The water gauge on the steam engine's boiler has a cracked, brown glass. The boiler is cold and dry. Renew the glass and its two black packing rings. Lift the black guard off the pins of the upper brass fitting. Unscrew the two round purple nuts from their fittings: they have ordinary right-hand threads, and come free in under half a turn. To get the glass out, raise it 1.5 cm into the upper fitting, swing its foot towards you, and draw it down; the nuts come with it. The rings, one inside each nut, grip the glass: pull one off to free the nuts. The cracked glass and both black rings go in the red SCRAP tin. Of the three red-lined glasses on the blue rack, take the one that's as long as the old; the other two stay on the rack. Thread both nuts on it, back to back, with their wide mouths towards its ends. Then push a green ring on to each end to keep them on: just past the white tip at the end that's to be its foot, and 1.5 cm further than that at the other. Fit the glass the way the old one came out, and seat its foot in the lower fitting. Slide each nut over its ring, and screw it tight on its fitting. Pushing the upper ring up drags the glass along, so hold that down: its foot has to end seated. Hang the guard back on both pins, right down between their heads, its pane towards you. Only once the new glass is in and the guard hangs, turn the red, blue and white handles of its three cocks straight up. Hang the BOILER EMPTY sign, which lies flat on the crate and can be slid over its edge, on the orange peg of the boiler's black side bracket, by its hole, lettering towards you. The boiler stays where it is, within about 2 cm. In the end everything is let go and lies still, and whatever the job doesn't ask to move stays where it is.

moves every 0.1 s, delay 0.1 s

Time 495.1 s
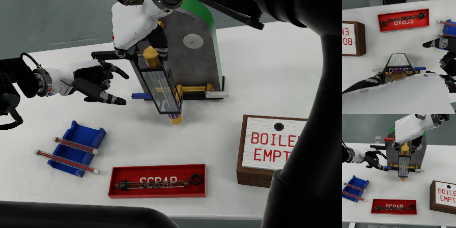C554 R465608359498600492402499518052e526541295 L443629361591542495493526596084e355564314

R500501504 L491487500497494495500
R501501503 L494490499497496496500
R501500502 L494490501497496496500
R500501502 L494487501497495496500
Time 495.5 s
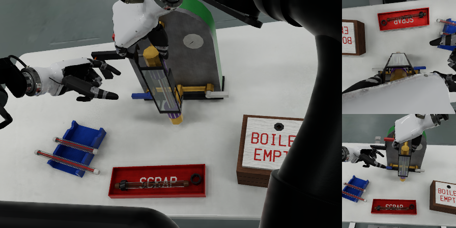C554 R465609360498600491402499518052e526542296 L441625361593536500488531594084e351563311

L493486501497494496500
R500501501499501500490 L494485502497494495500
R501501501 L495490501498496496500
R501502500 L498491504498496497500
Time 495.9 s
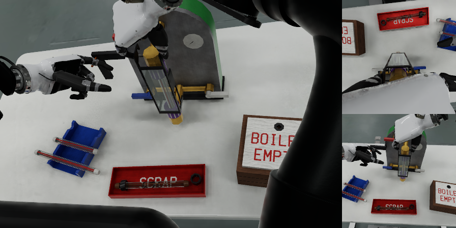C554 R465609360498600491402499518052e526542296 L438620362595531505483536592084e349562309

R501502500 L501491507497495496500
R500503500 L502490508498495496500
R500503500 L502491507498496496500
R501503500 L502493506497497497500
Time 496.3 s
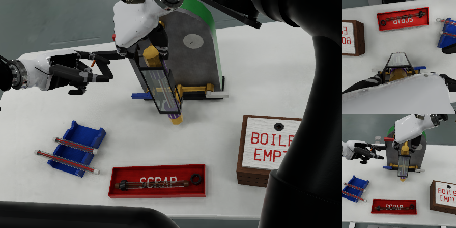C554 R465610360497600491402499518052e526543296 L439616365596526511479541589084e348562308

R501502500 L501495504498497498500
R501502500 L503496504499497498500
R501503500 L504497504499498497500
R501503500 L505497505498498497500
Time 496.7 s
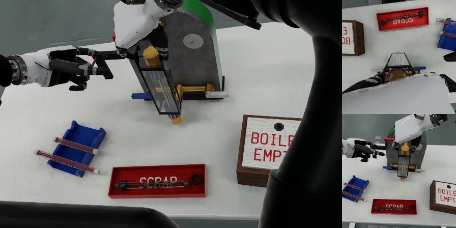C554 R465610361497600491402499518052e526543296 L439615367596523514477544587084e349563309

R501502500 L504499504498498498500
L504499504499498499500
R501502500 L503499503499498499500
L503498503499499498500
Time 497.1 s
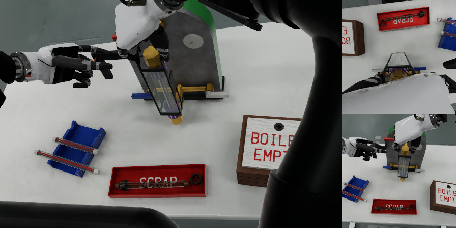C554 R465611361498600491402499518052e526543297 L441614368596521517475546585084e350563310

L503499503499499498500
L502499503499498499500
R500501500 L502499503499498499500
L503499503
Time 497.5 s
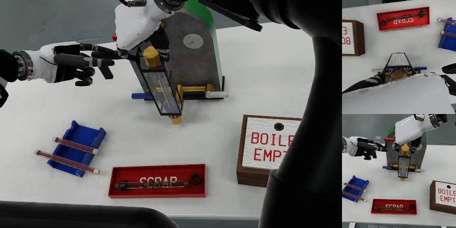C554 R465611361498600491402499518052e526543297 L442614370596519518474548584084e351563311

L503499502499499498500
R500501500 L503499502
L502499503499499499500
R500502500 L501499501
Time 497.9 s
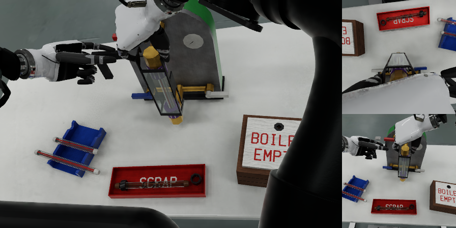C554 R465611360498600491402499518052e526543297 L443613371596518519474549583084e352564312

R500503500
R500504500
R500503500
hold
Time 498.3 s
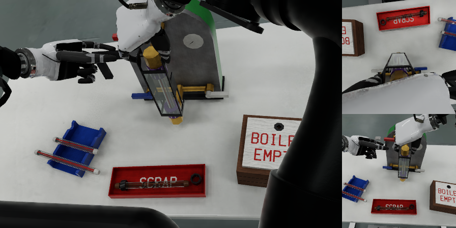C554 R465612361498600491402499519052e526543297 L443613371596518520474549583084e352564312

hold
hold
hold
R499500499499500500525
R500500500499500500525
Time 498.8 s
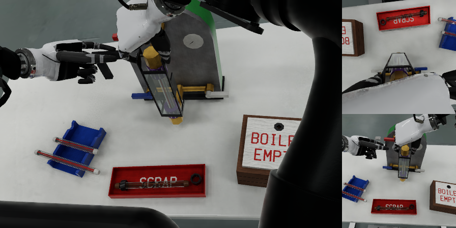C554 R465612360498600490402500518055e526543297 L443613371596518520474549583084e352564312

R500500500500500500513
hold
hold
hold
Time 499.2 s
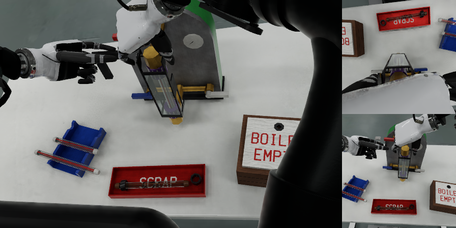C554 R465613360498599490402500518067e526543297 L443613371596518520474549583084e352564312

hold
R500494498
R500488496
R499485495
R499485495
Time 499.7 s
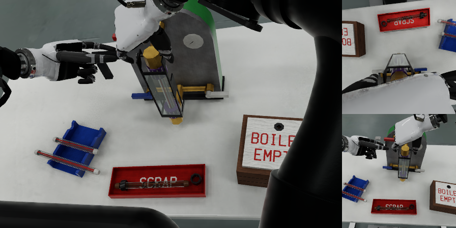C554 R465609359498599490402500518067e526542296 L443613371596518520474549583084e352564312

R499489496
R504493495498503502505
R509496492495506502505
R513496493495508502500
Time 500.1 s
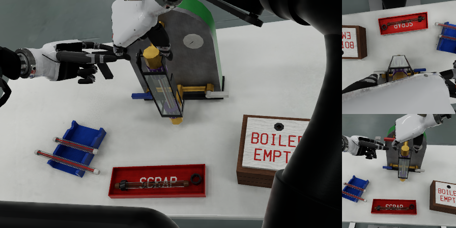C554 R466606357496599487402499522069e528540293 L443613371596518520474549583084e352564312

R513496493495508502500
R508497495497505502500
R508498496497505502500
R511498494495507502500
